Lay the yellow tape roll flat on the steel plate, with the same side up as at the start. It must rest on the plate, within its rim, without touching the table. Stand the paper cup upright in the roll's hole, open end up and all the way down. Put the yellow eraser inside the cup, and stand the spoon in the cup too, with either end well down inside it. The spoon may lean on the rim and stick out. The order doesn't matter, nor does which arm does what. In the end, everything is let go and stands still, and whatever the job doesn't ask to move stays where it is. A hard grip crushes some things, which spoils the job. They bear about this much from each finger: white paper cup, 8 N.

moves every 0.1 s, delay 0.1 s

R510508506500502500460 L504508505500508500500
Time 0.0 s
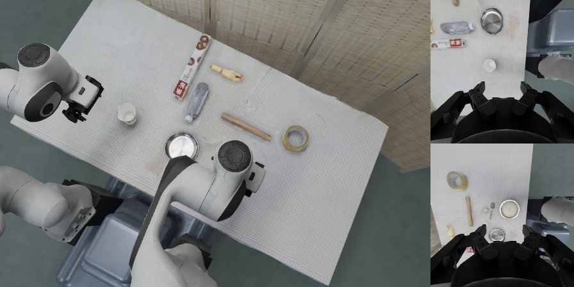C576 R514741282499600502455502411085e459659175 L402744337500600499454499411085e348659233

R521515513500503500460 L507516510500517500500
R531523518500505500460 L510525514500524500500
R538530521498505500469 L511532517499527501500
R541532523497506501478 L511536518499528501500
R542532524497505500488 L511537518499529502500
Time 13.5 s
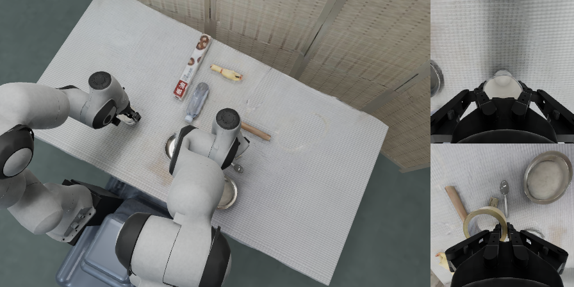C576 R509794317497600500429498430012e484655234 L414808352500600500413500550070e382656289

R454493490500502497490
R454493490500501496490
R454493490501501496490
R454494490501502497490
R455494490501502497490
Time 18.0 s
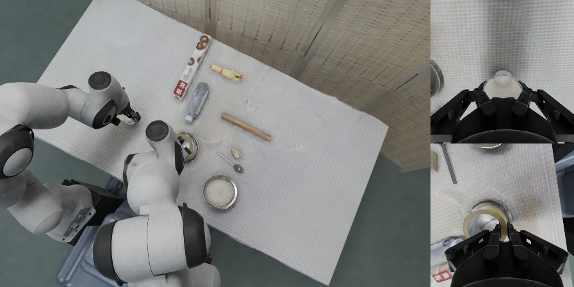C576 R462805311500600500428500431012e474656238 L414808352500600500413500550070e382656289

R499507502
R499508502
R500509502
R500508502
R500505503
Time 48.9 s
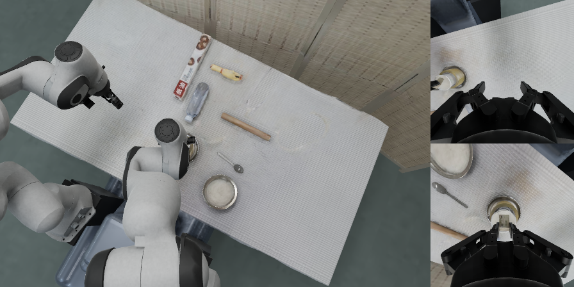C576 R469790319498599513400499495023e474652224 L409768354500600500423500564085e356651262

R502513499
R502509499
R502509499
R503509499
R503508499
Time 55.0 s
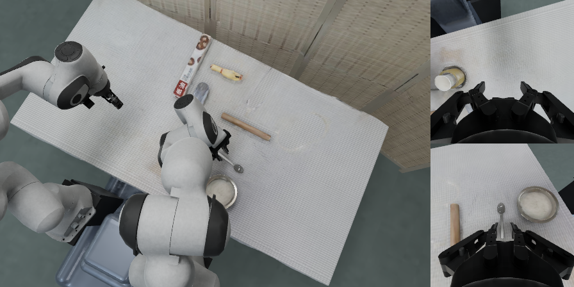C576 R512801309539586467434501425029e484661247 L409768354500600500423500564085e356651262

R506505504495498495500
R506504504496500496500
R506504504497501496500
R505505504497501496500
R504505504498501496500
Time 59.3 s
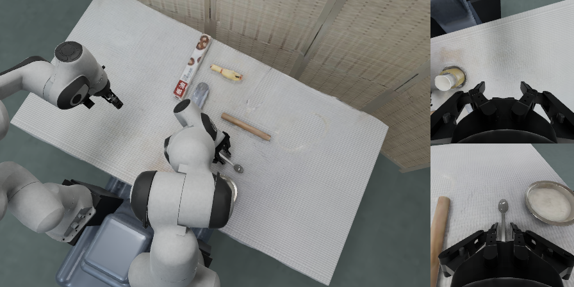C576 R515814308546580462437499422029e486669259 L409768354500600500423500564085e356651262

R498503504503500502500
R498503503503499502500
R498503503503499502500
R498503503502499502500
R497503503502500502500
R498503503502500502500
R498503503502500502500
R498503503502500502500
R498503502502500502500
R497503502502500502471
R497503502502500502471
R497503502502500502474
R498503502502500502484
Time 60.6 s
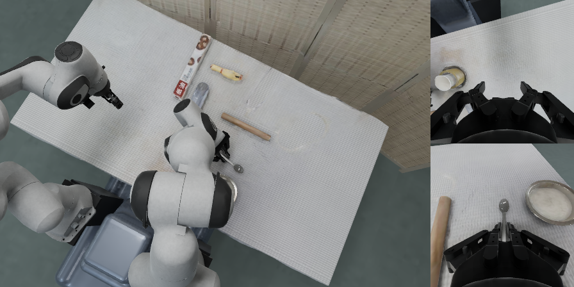C576 R515814309546580462437500422011e486670259 L409768354500600500423500564085e356651262

R498503502502500502494
R498503500
R498503500
R498503500
R498503500
R498503500
R498503500
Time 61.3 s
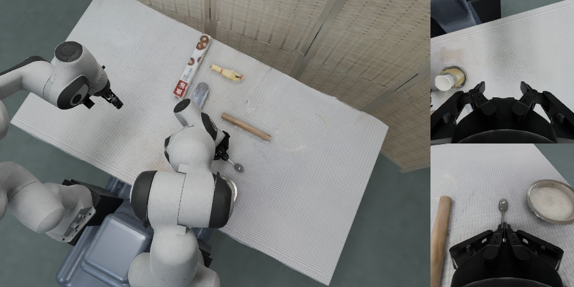C576 R515814309546581463437500422001e486669259 L409768354500600500423500564085e356651262

R498503500
R498503499
R497503499
R497503499
R497503499
R497503499
R497503499
R497503499
R497503499
R497503499
R497503499
R497503499
R497503498
R497503498
R498503498501500502527
R498503498501500502527
R498503498500500501524
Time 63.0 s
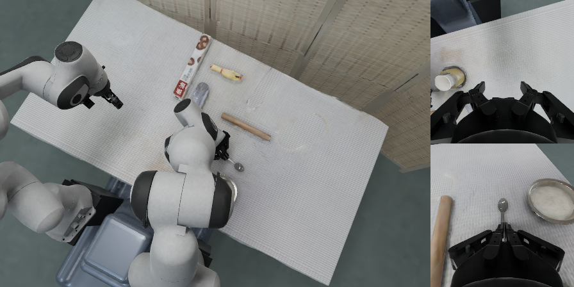C576 R515814310545581464437501422009e487669259 L409768354500600500423500564085e356651262

R498503496500500501514
R498502495499500501505
R498502495
R498502495
R498502495
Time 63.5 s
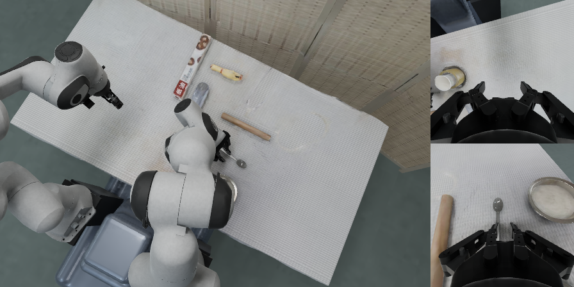C576 R515814310545582465437501422028e487669259 L409768354500600500423500564085e356651262

R498502495
R498502495
R498502495
R498502495
R498503497
R499504500499501501500
R499505503
R499505503
R499505503
R499505502
R499505501
R498505500
R498505499
R498505499
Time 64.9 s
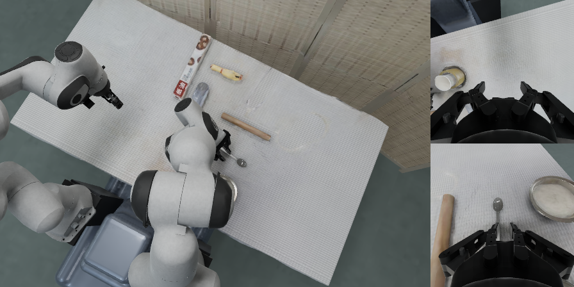C576 R515815311545582465437502422028e487670259 L409768354500600500423500564085e356651262

R498505499
R498504499
R500500500500500500500
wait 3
R500497501
R501494501
R503494505499498500500
R505493508498496500500
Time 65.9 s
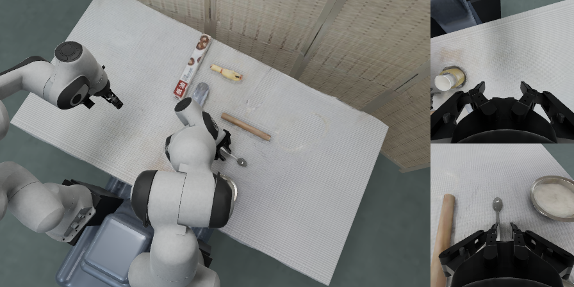C576 R515814312545582466437502422028e487670259 L409768354500600500423500564085e356651262

R506493510498494501500
R506494509497494500500
R506497507498495500500
R506500506498496500500
R506500505498497499500
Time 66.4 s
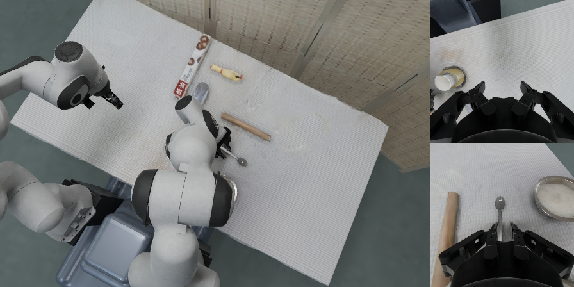C576 R516814314545583466439501421028e487670260 L409768354500600500423500564085e356651262

R506501504498497499500
R505503503498497499500
R505502503498497499500
R504502503498497500500
R504502502498497500500
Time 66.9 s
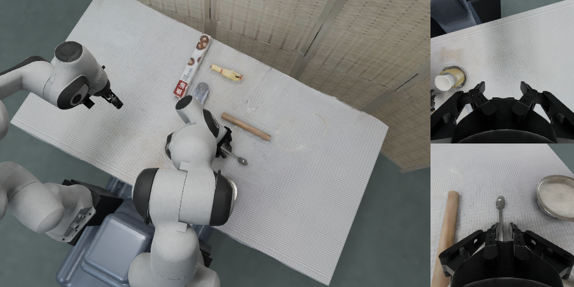C576 R516815315545583466439501421028e487671261 L409768354500600500423500564085e356651262

R503501502498497500500
R503501502498497500500
R503501502498497500500
R503501502498497500500
R503501502498497500500
R503501502
R503501502
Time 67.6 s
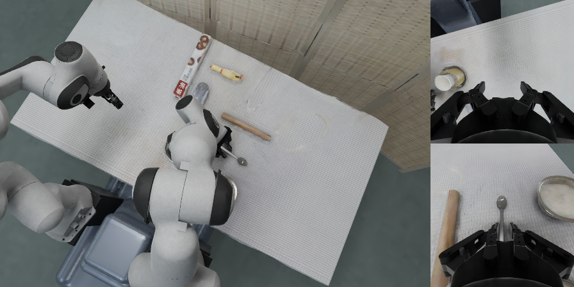C576 R516815315546582466441500420028e487671261 L409768354500600500423500564085e356651262

R503501502
R503501501
R503501501
R503501501499499499472
R503501501499500499472
R503501501499500499475
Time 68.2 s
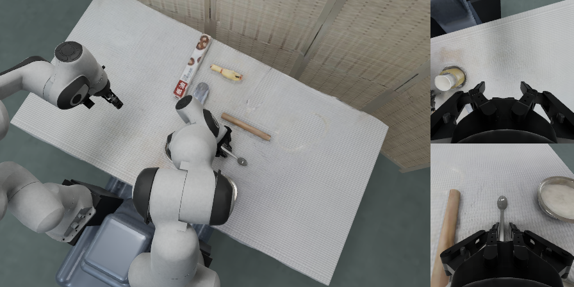C576 R516815315546582467441500419020e487671261 L409768354500600500423500564085e356651262

R502498500499500499485
R503498500500501499492
R502498499500501500492
R502498499499501500492
R502498498
R502498498
R502498498
R502498498
R502498498
R502498498
R502498498
R501498498
R501498497
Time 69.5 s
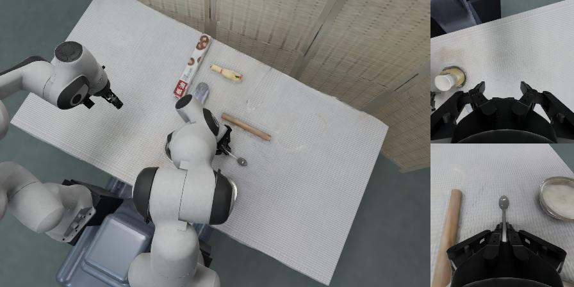C576 R517815316546582467442500419008e487671261 L409768354500600500423500564085e356651262

R500498497
R500498497
R500498497
R500498497
R499498498
R499498499
R498499499
R498499500
R498498500
R498492500
R498485500
R496474501502502501492
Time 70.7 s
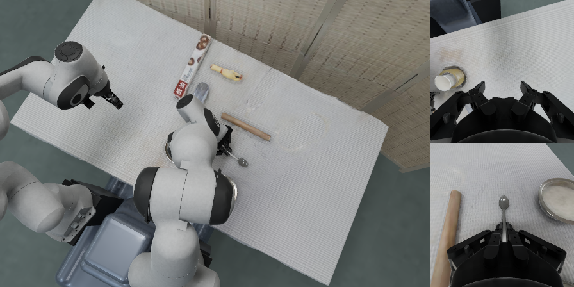C576 R518815315546582466441499419008e487671261 L409768354500600500423500564085e356651262

R494464502503503503492
R488453503508508507492
R482446503511512511492
R476444502514515513492
R472445500515516514492
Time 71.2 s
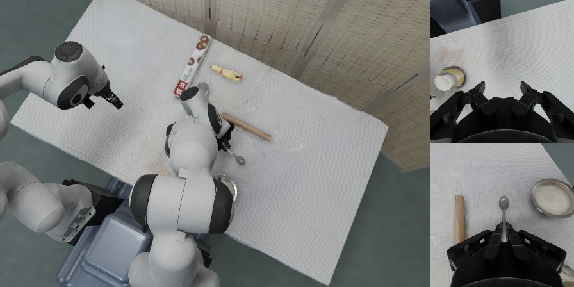C576 R515805318536587466433499425008e487667255 L409768354500600500423500564085e356651262

R468450500517516513492
R464455501518516513492
R462460502519517512492
R461463503520517511492
R461465503521517509492
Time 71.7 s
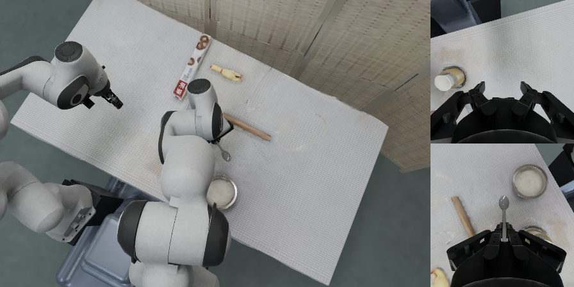C576 R503790322513597477418497442008e484658241 L409768354500600500423500564085e356651262

R461466503521518508492
R461466502521519507492
R461466502522520506492
R461466502522521505492
R461466501522521504492
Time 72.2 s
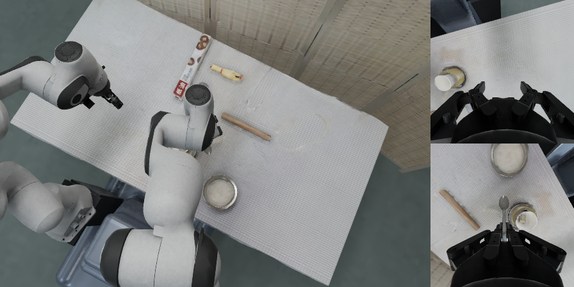C576 R489779327497600499408497460008e478653228 L409768354500600500423500564085e356651262

R460467501522521503492
R459468501523521502492
R464475499520519501492
R470481497517516501492
R478487495514513501492
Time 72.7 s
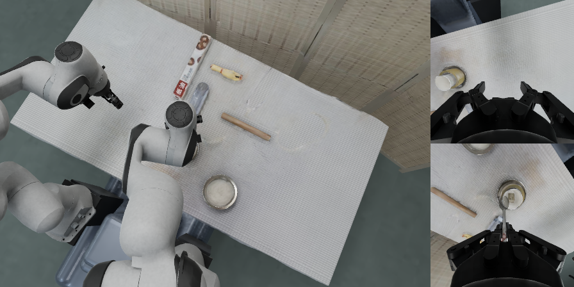C576 R475769332494597524402499481008e473651217 L409768354500600500423500564085e356651262

R484490495511511500492
R489493495509509500492
R493497494507507500492
R495501494506505499492
R497504494505504499492
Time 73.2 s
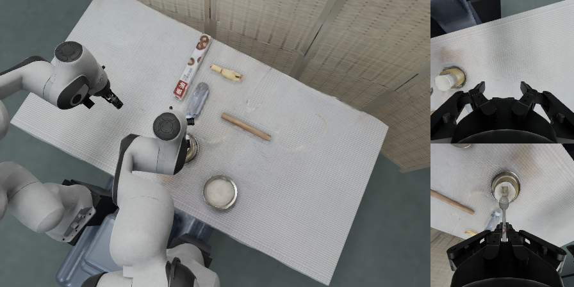C576 R470767333496594533401499490008e470651213 L409768354500600500423500564085e356651262

R496506494504504499492
R497506495504504500492
R497504496504503500492
R498503497503503499492
R498501497503503500492
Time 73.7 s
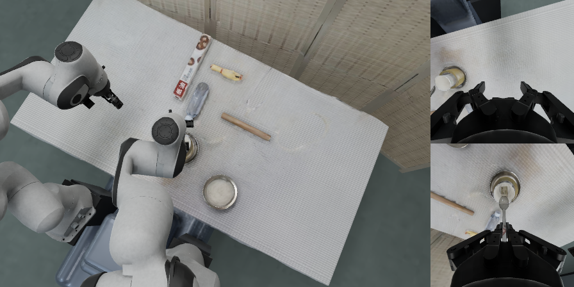C576 R469769332497594535400499491008e470651214 L409768354500600500423500564085e356651262

R498500498503502499492
R499500498503502499492
R499500498503502499492
R499500498503502499492
R499500498503502499492
R499500498503502499492
R499500497503502499492
R500500497
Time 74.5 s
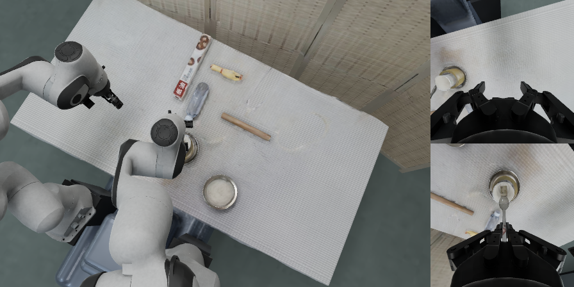C576 R469770332497593536400499492008e470651214 L409768354500600500423500564085e356651262

R501499497
R502498498
R502497498
R502497498
R503511497
R504522496
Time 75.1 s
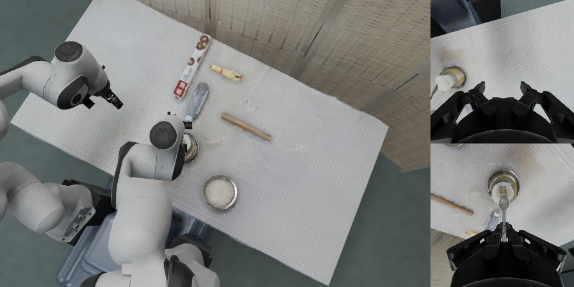C576 R468770332497593537400500493008e470651214 L409768354500600500423500564085e356651262

R504524496
R503528496
R503526498
R502521499
R502519499
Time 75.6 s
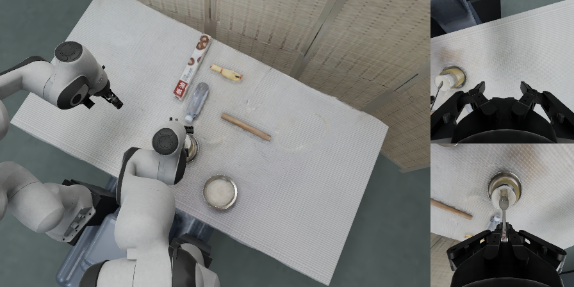C576 R469778330498593538400500494008e471651219 L409768354500600500423500564085e356651262

R501516500
R501511500
R501510500
R502509500
R502508500
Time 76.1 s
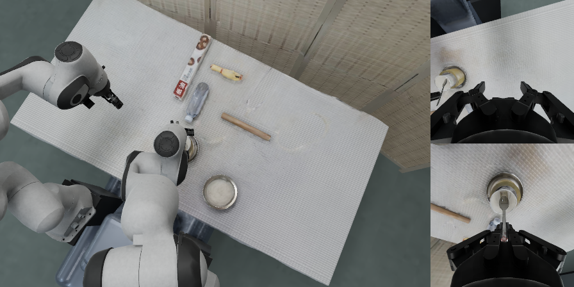C576 R469784329498593538400500494008e473652225 L409768354500600500423500564085e356651262

R502509500
R502510499
R501509499
R501507500
R501504500
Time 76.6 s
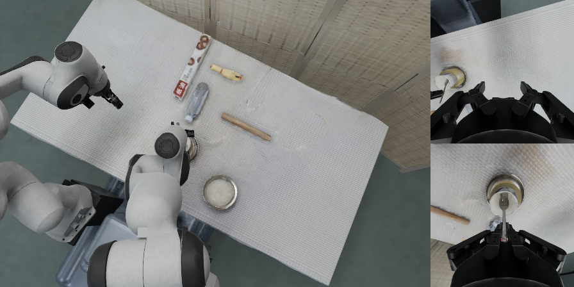C576 R469787329498593538400500494008e474653227 L409768354500600500423500564085e356651262

R502501501
R502500501
R502500501
R502500501
R502500501
R502500501
R502500501
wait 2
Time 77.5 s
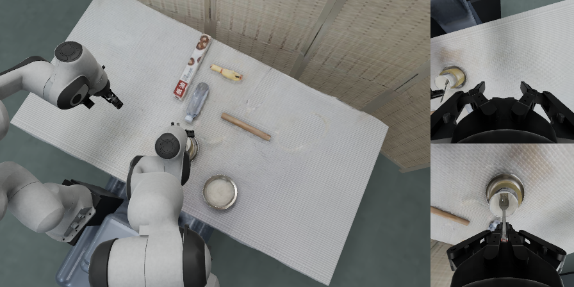C576 R469787329498593538400500494008e475653228 L409768354500600500423500564085e356651262

hold
hold
R500500500500500500540
R500500500500500500540
R500500500500500500540
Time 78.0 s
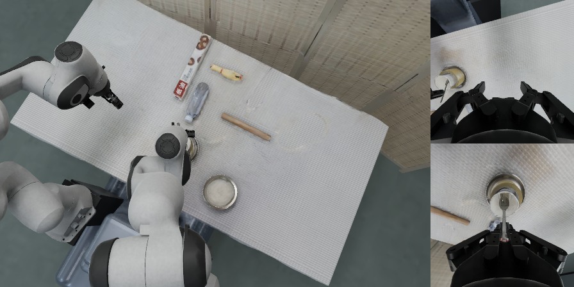C576 R470787329498593538400501494015e475653228 L409768354500600500423500564085e356651262

R500500500500500500540
R500500500500500500540
R500500500500500500540
R500500500500500500537
R500500500500500500528
